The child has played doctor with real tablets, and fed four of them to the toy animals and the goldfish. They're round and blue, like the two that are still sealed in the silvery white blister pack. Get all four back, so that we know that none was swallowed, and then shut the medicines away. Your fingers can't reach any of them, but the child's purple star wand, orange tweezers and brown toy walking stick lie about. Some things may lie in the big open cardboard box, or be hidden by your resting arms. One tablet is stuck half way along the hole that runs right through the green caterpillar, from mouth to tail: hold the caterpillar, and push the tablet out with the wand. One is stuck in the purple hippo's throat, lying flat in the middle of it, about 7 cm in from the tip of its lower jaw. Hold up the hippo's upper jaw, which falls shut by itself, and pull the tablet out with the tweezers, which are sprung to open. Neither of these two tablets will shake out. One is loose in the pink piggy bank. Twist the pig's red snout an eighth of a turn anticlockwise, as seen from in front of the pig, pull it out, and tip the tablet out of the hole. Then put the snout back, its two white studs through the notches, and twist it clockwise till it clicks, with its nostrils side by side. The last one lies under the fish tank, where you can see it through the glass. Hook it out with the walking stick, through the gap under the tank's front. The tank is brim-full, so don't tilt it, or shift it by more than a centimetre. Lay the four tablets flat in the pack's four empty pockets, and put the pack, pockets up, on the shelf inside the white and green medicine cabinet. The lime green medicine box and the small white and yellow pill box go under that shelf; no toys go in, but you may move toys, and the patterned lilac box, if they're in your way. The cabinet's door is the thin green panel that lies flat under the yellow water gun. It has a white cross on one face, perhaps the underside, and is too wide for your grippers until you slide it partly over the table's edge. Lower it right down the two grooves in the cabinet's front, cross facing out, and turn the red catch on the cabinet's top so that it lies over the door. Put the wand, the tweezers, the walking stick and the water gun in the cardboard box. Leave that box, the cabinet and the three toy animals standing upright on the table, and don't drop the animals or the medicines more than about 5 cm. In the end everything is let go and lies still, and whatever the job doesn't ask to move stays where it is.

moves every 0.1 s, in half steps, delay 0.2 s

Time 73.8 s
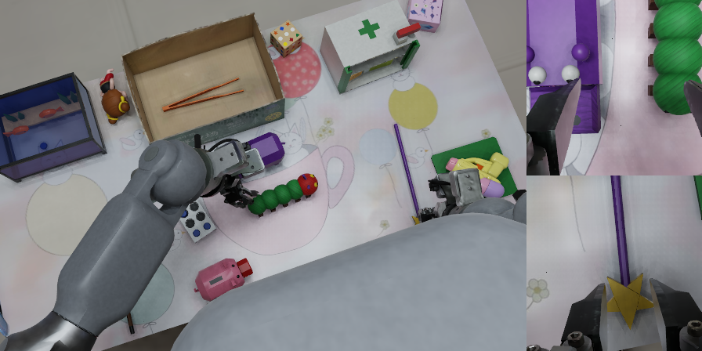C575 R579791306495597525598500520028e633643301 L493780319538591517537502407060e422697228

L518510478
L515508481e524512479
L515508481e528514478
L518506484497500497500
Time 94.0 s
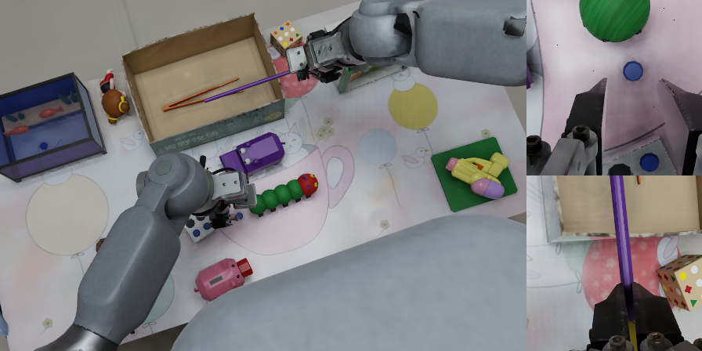C575 R513766373465592520467468589007e607646325 L484793307526596503513499401030e429701224

R428492531509502504494
R450496518505500503494
R454500519506500501494
R446500526510502502494
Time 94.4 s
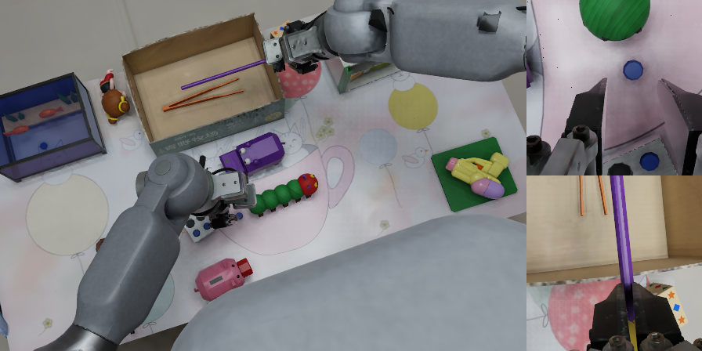C575 R501764379463589525469462587007e599649328 L484793307526596503513499401030e429701224

R427496529511500505494
R452500517506500501494
R456508520506500501494
R446514528508500502494
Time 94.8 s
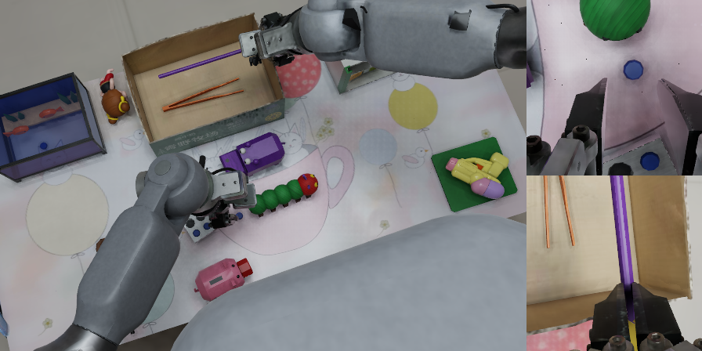C575 R490763384461587531470457585007e591652330 L484793307526596503513499401030e429701224

R431516528510500502494
R455512515506500501494
R483538504
R500566502
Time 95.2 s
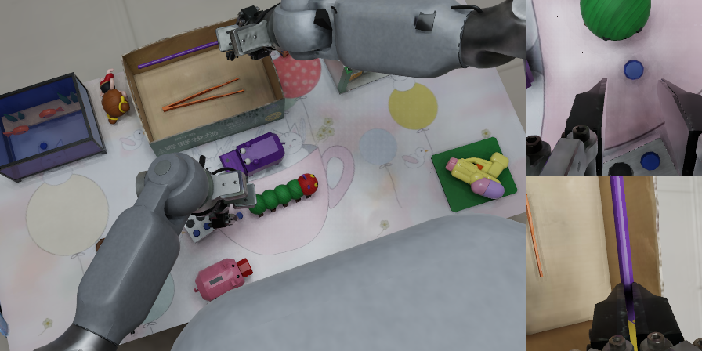C575 R481764389460585535471452583007e584655331 L484793307526596503513499401030e429701224

R501582496
R504584493
R505584495
R506576493e471546476
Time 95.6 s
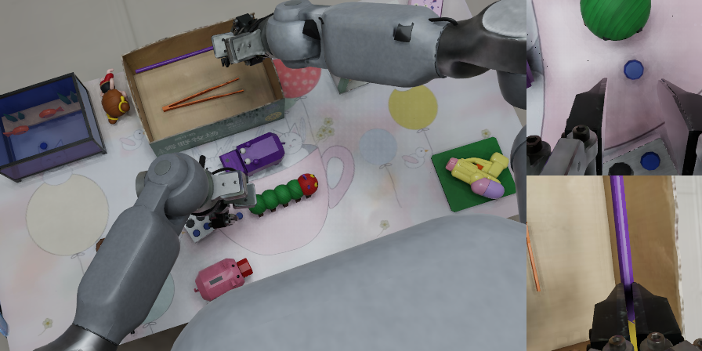C575 R479777390459584535472452583007e577662329 L484793307526596503513499401030e429701224

R506576493e468548473
R502578492
R503570495
R503560495
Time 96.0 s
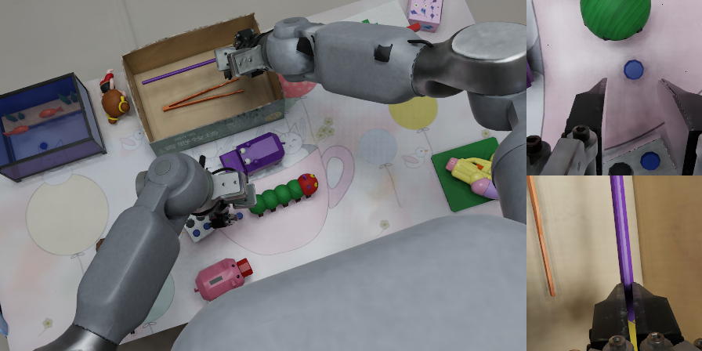C575 R479791390460584535471452583007e570670325 L484793307526596503513499401030e429701224

R505552497
R503534495502500499514
R505518495500500498514
R503508495500500500512
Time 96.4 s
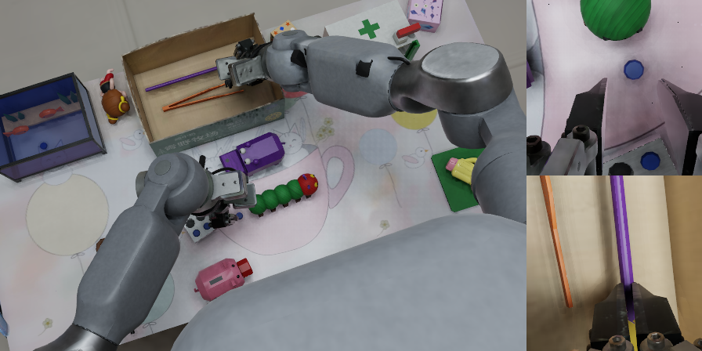C575 R479799390460584536472451583008e564674321 L484793307526596503513499401030e429701224

R501504496
R500504494
R500504494
R500504494
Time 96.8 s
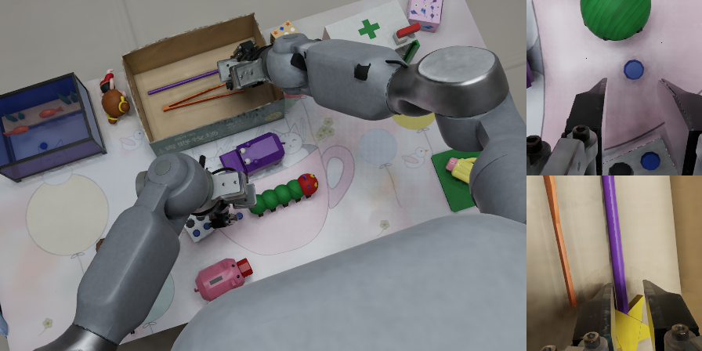C575 R479800390460584536472451583020e564675321 L484793307526596503513499401030e429701224

R501474496
R500442498
R497430505
R492426506
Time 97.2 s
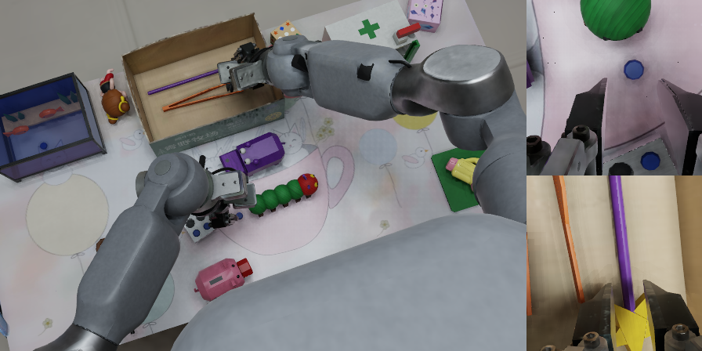C575 R480798388461585536472452583020e566674322 L484793307526596503513499401030e429701224

R494428500
R493432502
R495456505
R495464503
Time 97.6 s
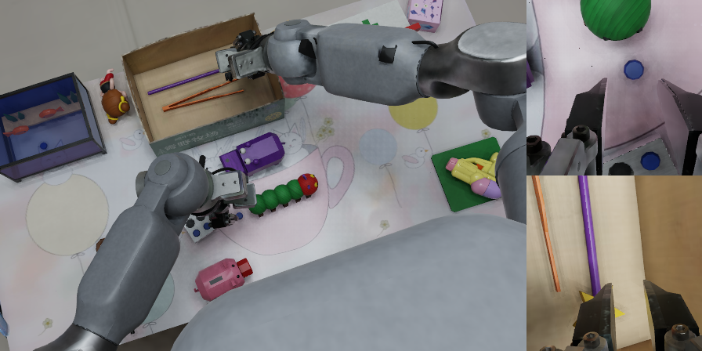C575 R480783389460584536472451583020e575667326 L484793307526596503513499401030e429701224

R500466500
R497464503
R497470503
R497476503e511496499
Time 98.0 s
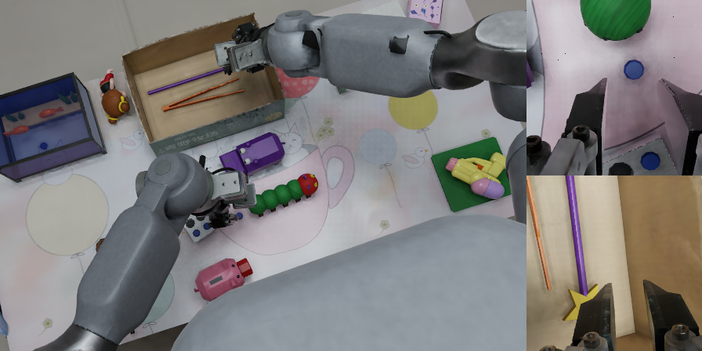C575 R480778389460584536472451583020e578664327 L484793307526596503513499401030e429701224

R499478504e511498499
R500482502
R500484498
R500482502
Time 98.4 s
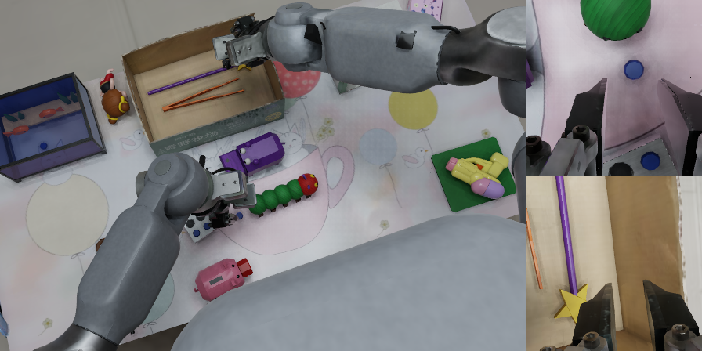C575 R480773389460584536472451583020e580662328 L484793307526596503513499401030e429701224

R499484506
R499490506
R500494502
R500496502
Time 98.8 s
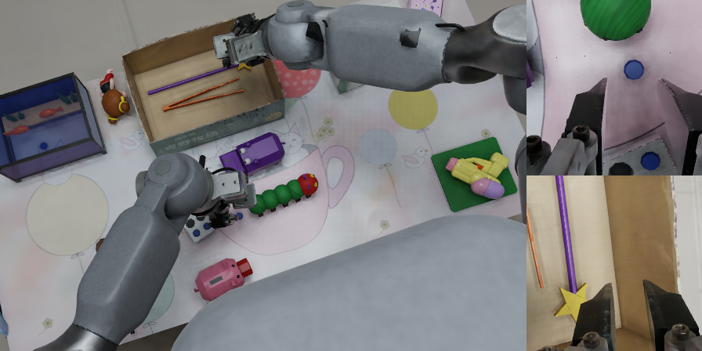C575 R479772389460584536472451583020e581662328 L484793307526596503513499401030e429701224

hold
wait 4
L504528499
L507552496
L509552488
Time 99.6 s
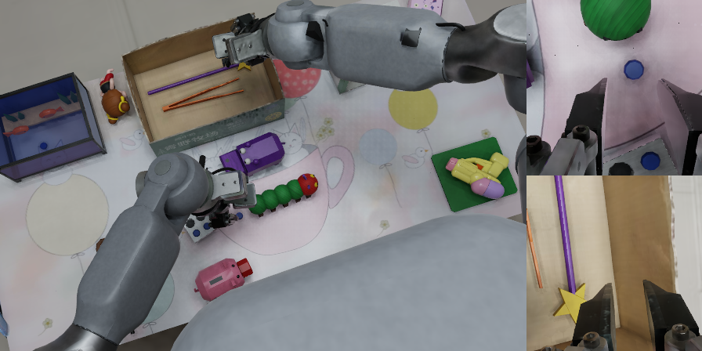C575 R479771389460584536472451583020e581661328 L483794308526596504513501401030e429701225

L510542486
L509536490
L508524492
L506512491498500500486
